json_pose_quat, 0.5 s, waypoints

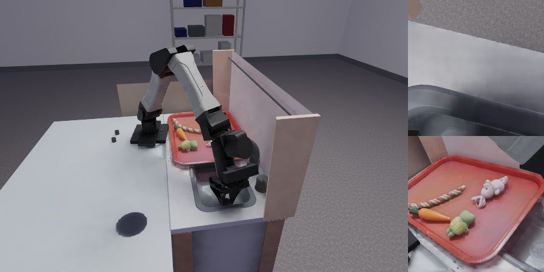R 282 -365 -32, 18 -44 -88, -93 -37 -1, 28. Camera 193 -913 524, 3 86 -51, 100 -4 0
{"arm": {"position": [0.282, -0.365, -0.032], "rotation": [0.133, 0.801, -0.547, 0.205], "gripper": 0.028}}

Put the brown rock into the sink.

{"arm": {"position": [0.284, -0.366, -0.036], "rotation": [0.126, 0.798, -0.551, 0.209], "gripper": 0.000}}
